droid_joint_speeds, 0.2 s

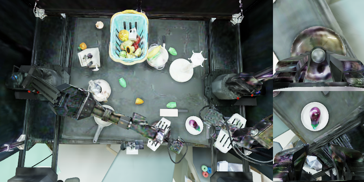R joints 53 -21 43 8 66 90, -211 -358 145, -10 -4 -99, 78 -62 -5, 38. L joints -21 55 -44 -4 54 9, -249 -133 39, -21 -35 -91, -87 49 1, 26. Camera -101 7 717, 10 -1 -99, 3 -100 1

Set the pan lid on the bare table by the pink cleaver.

[0.00, 0.00, 0.00, 0.00, 0.00, 0.00, 0.37, 0.00, 0.02, 0.03, 0.00, -0.05, 0.00, 1.00]
